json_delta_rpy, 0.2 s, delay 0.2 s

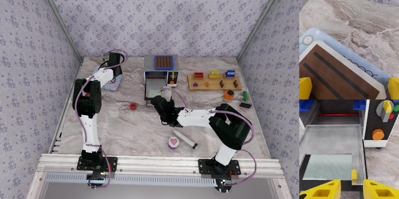R 344 -30 114, 90 4 -43, 3 -100 -2, 24. L 549 311 94, 63 40 -67, 43 -89 -13, 79. Camera -167 13 906, 53 4 -85, 3 -100 -2

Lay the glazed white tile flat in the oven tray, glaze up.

{"left": {"position": {"x": -3.9, "y": 6.4, "z": 0.0}, "rotation": {"roll": -0.1, "pitch": 0.3, "yaw": 0.7}, "grip": 0.86}}
